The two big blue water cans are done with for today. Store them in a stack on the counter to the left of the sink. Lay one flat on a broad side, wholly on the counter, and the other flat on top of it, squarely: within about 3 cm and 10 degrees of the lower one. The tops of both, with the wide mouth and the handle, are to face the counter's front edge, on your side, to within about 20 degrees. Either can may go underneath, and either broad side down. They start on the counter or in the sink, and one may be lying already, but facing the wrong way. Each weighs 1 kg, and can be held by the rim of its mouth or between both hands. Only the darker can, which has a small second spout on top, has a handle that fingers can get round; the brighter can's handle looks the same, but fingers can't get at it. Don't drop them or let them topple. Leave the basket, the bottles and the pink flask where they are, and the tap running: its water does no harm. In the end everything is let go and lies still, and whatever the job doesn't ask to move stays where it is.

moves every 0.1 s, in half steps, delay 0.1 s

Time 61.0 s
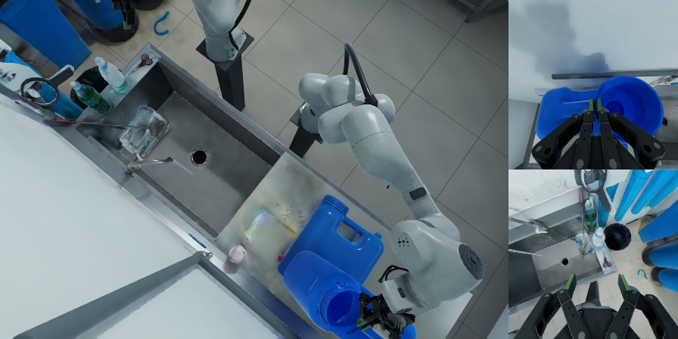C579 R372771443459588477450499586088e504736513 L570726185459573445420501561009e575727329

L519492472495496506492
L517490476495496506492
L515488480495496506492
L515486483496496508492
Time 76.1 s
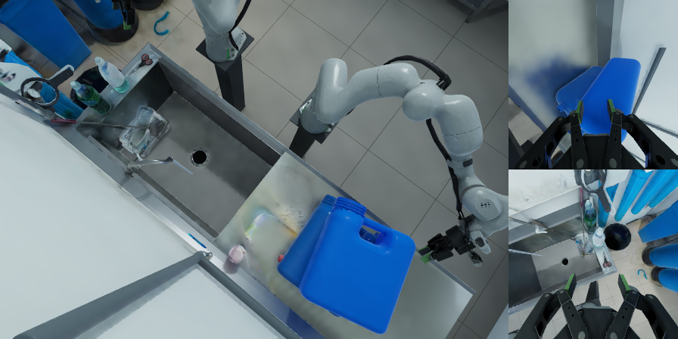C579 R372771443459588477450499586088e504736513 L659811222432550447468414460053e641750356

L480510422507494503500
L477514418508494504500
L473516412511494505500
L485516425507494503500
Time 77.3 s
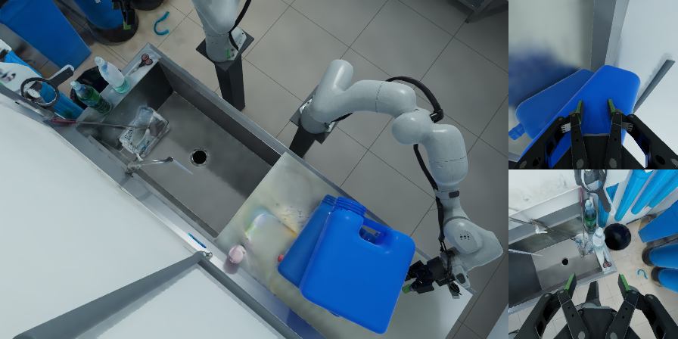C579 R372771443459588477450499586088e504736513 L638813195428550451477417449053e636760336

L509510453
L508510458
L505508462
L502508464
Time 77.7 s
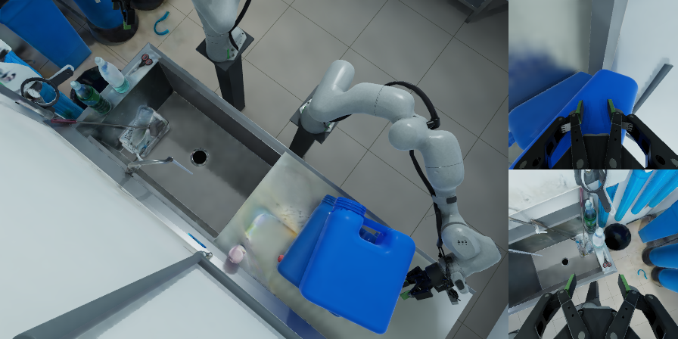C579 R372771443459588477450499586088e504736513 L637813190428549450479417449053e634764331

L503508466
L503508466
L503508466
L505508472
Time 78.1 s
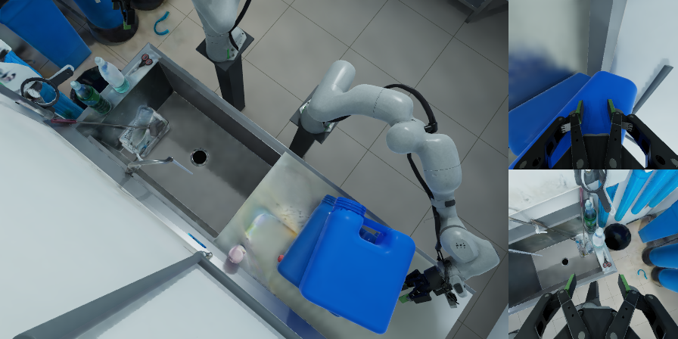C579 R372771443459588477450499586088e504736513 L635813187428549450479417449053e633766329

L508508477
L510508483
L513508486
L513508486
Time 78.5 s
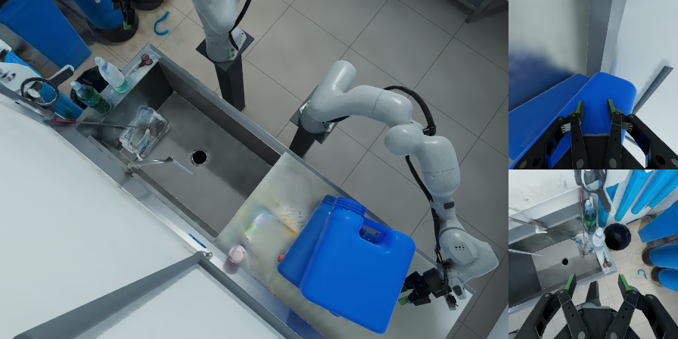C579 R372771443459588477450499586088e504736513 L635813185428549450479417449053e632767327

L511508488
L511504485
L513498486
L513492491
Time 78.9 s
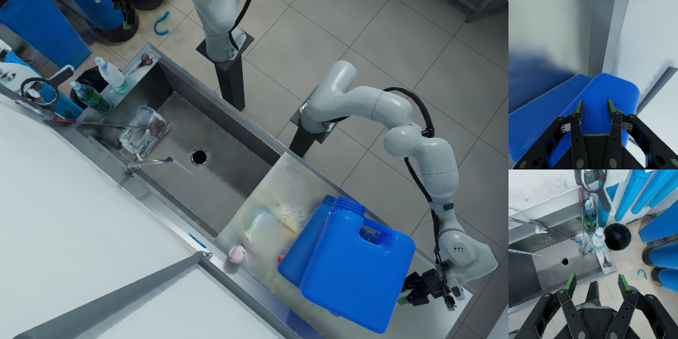C579 R372771443459588477450499586088e504736513 L634815185429550451477417448053e632768326

L512492496
L508492502
L504496502
hold
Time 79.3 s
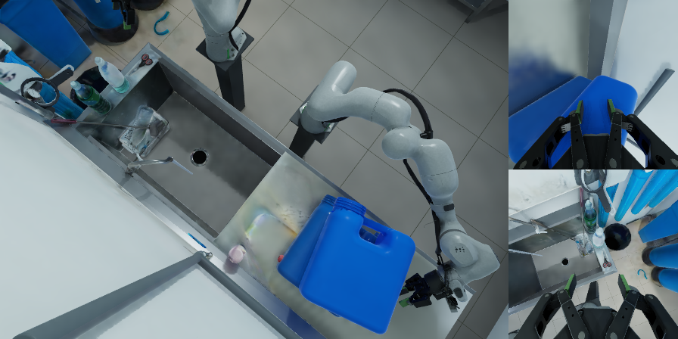C579 R372771443459588477450499586088e504736513 L636814183429550450477417449053e631770325

hold
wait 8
L487500506
L475500510
L465498512499502498500
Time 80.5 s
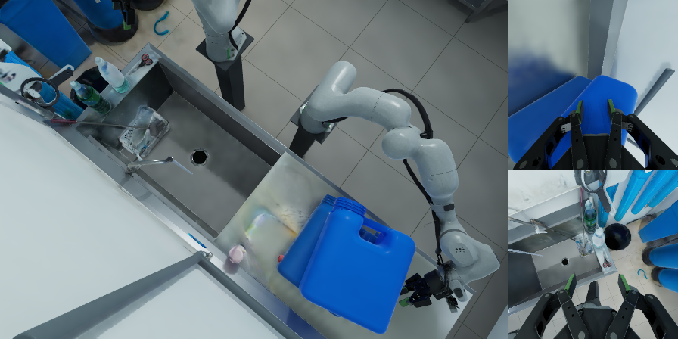C579 R372771443459588477450499586088e504736513 L636814184429550450477417449053e631770325

L461492515
L461488515497504499500
L463486516497506499500
L463488513497508499500
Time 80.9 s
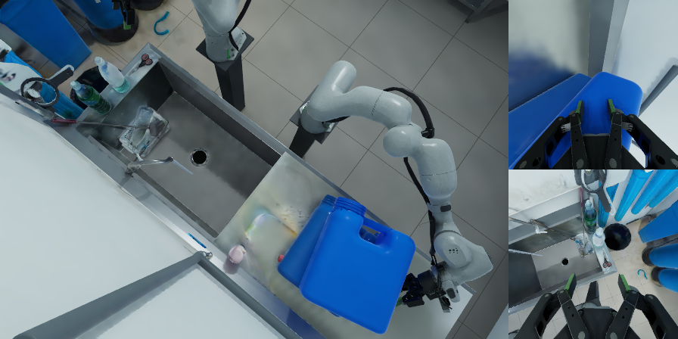C579 R372771443459588477450499586088e504736513 L630815184428551452476418448053e631767326

L459490511496510501500
L465490510496508501500
L465492510496510501500
L465492510497510499500
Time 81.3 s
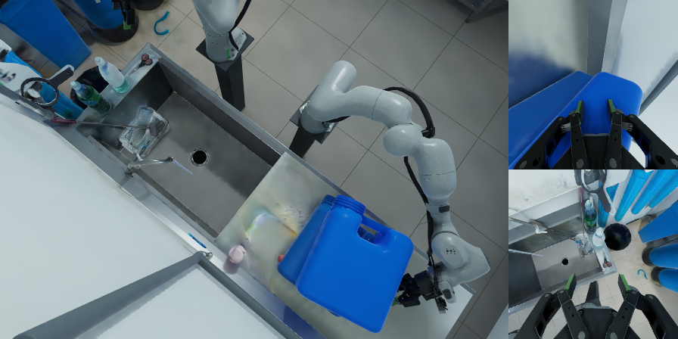C579 R372771443459588477450499586088e504736513 L627815184427551454475418449053e631766326

L465492510497510499500
L470492509497510499500
L470492509497510499500
L470492509497510499500
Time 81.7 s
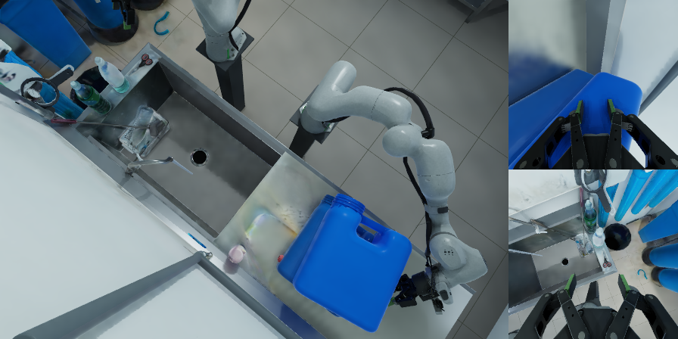C579 R372771443459588477450499586088e504736513 L624815184426550455474417450053e630766326

L470492509497510499500
L468492510497510499500
L474492508497508499500
L480492509497506499500
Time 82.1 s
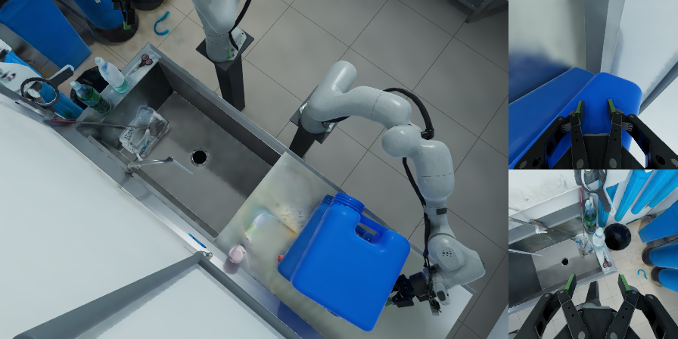C579 R372771443459588477450499586088e504736513 L621815184425550457473417451053e630766325

L484492509497506499500
L487492509497506499500
L487492509497506499500
L489492508
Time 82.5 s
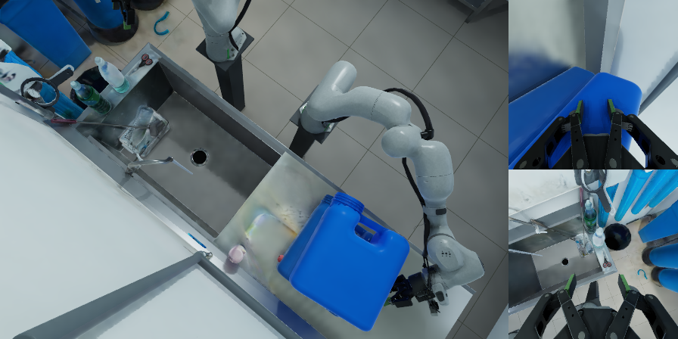C579 R372771443459588477450499586088e504736513 L620815184425550458473417451053e629766325

L490492510
L493492507
L497494507
L501494504
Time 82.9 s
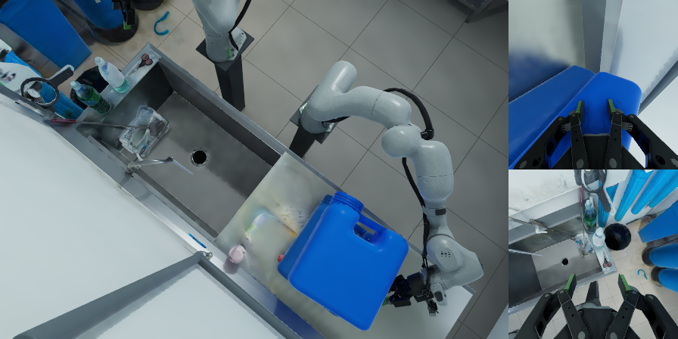C579 R372771443459588477450499586088e504736513 L618814185424550459471417452053e629766325

L503496505
L503500505
L502502503
hold
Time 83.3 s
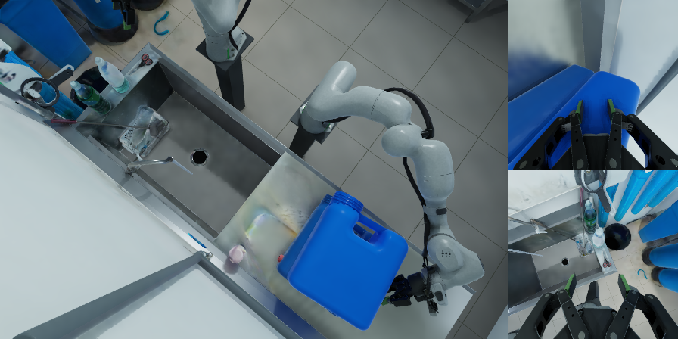C579 R372771443459588477450499586088e504736513 L618814185424550459471417452053e629765325

hold
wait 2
L491500497
L482500498500504500500
L472500498
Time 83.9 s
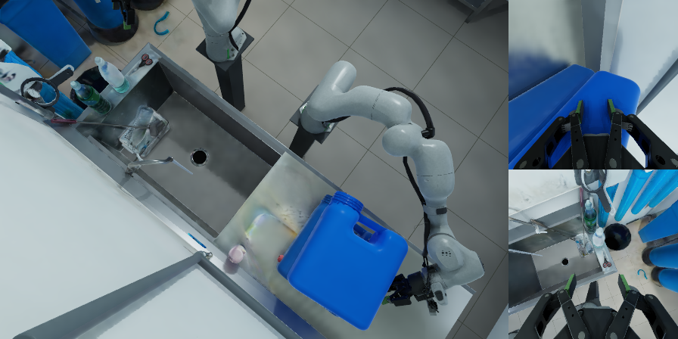C579 R372771443459588477450499586088e504736513 L618814186424550459471417452053e630765326

L467500498500506500500
L473502497
L476502497499506498500
L478504496499506498500
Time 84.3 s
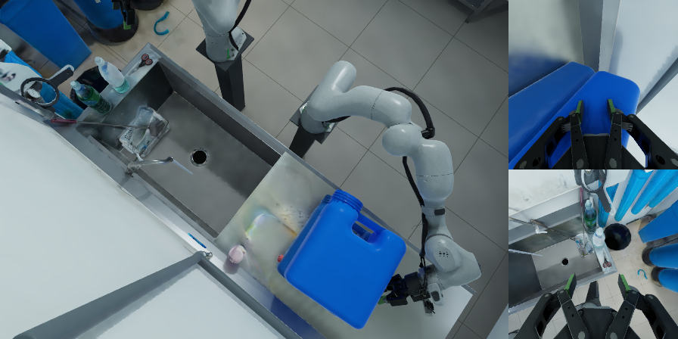C579 R372771443459588477450499586088e504736513 L614813186422549461470417454053e629765326

L478504496
L475504495502506499500
L475504495502506499500
L475504495502506499500
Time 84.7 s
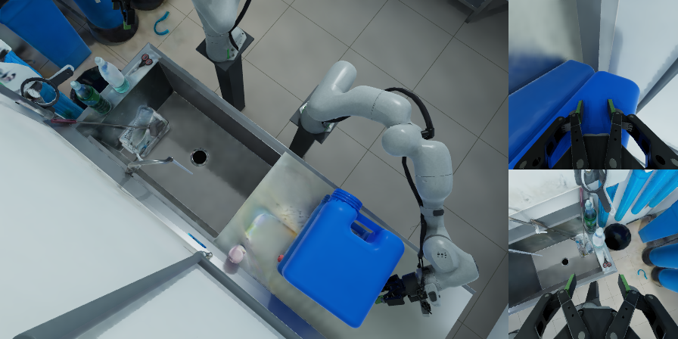C579 R372771443459588477450499586088e504736513 L612813186421549462469416455053e629764325

L481504494
L488504494
L494504492
L497504492
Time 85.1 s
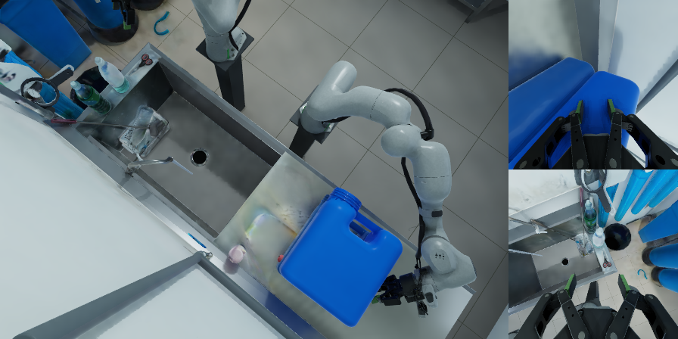C579 R372771443459588477450499586088e504736513 L609813187420549465469416455053e628764325

L499502491
L499502491
L500502493
L500502493
L503502493
L505502494
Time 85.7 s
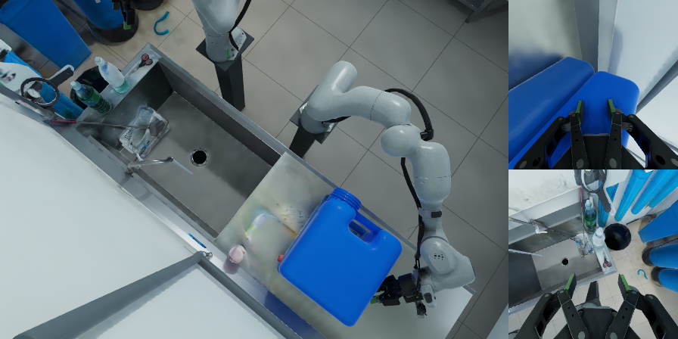C579 R372771443459588477450499586088e504736513 L608813186420549465468416455053e628764324

L508502494
L507502495
L507502495
L508502497
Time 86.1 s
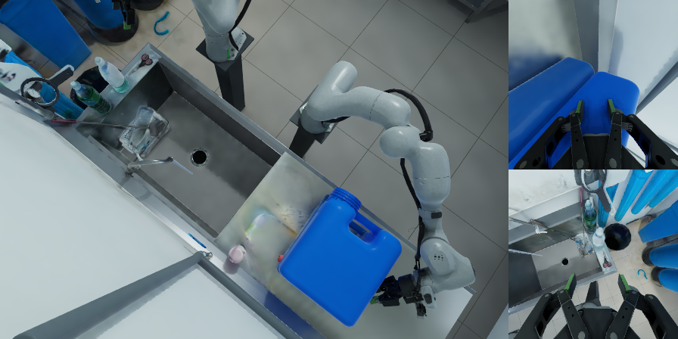C579 R372771443459588477450499586088e504736513 L608813186420550465467417455053e627765324

L506502498
L503502498
hold
hold
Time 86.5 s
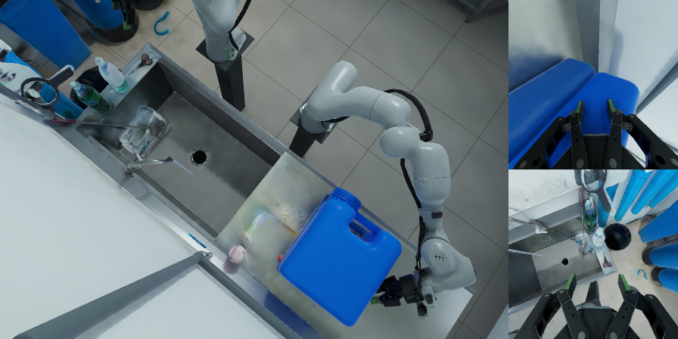C579 R372771443459588477450499586088e504736513 L609814186421550465467417455053e627765324

hold
L524498496
L547496494
L573490500
L587484506
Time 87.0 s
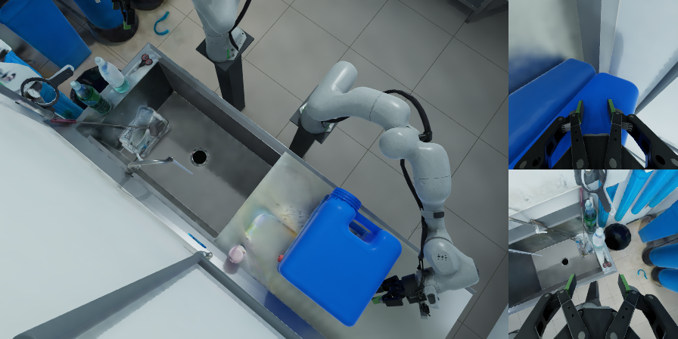C579 R372771443459588477450499586088e504736513 L612813186421551466467417454053e627766323

L568486504
L565482516
L558480523
L555476530
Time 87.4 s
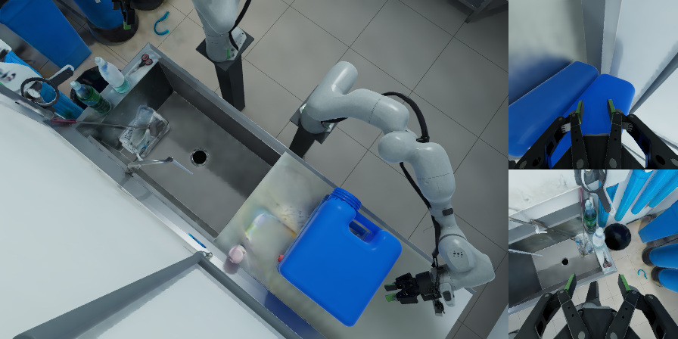C579 R372771443459588477450499586088e504736513 L624812189421550465468417454053e628771322

L543478526
L538478527
L532480524
L529482524
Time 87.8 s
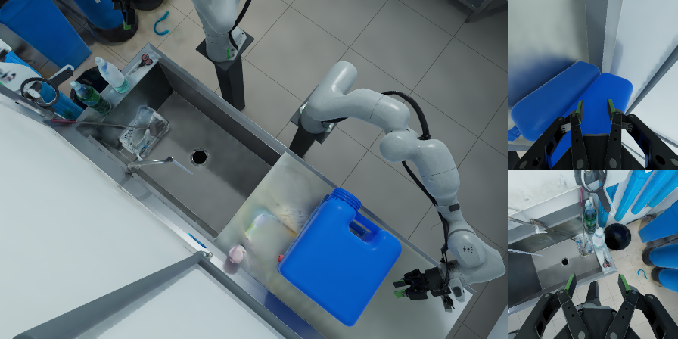C579 R372771443459588477450499586088e504736513 L631810193421550465468417454053e629772323

L525482522
L521482520
L517484517
L516484516
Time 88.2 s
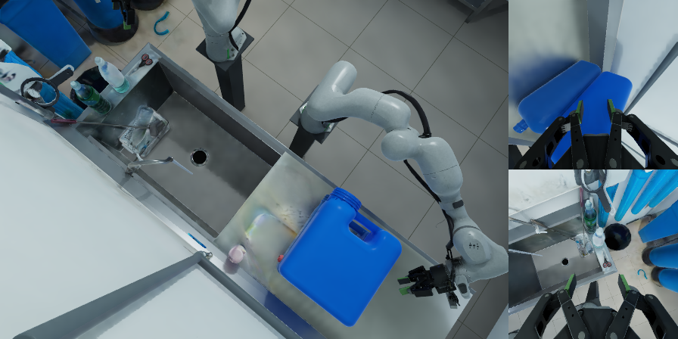C579 R372771443459588477450499586088e504736513 L635809195421550465469417453053e631772324

L516484516
L516482516
L514484513496502498500
L508486509496502498500
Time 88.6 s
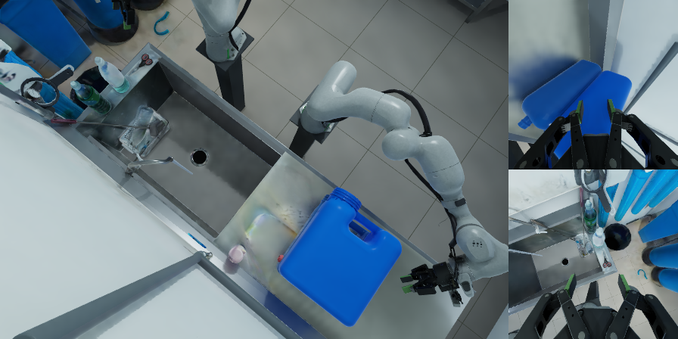C579 R372771443459588477450499586088e504736513 L637808197421550465469417453053e631772325

L503488508496504498500
L500488507496504498500
L501490504494504499500
L499490503494502499500
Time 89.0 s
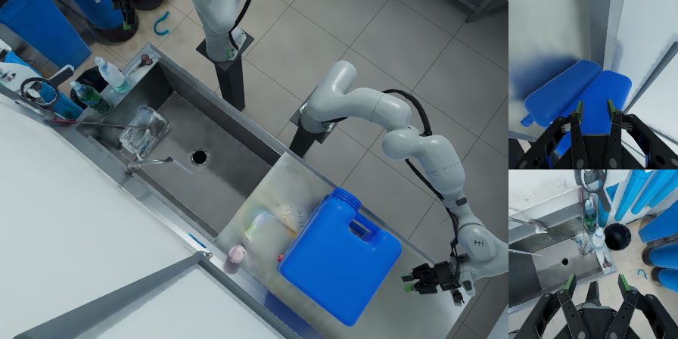C579 R372771443459588477450499586088e504736513 L638808198421550465468418453053e631772325

L499490503
L499490503
L499490503
L497490502
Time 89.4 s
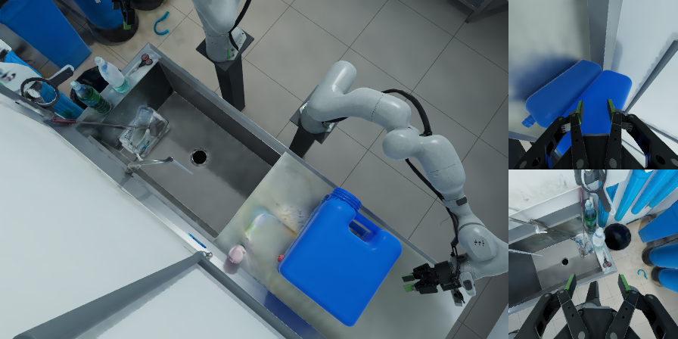C579 R372771443459588477450499586088e504736513 L639807198421550465468417455053e631772325

L497492502
L494494502
L494498502
L494500502
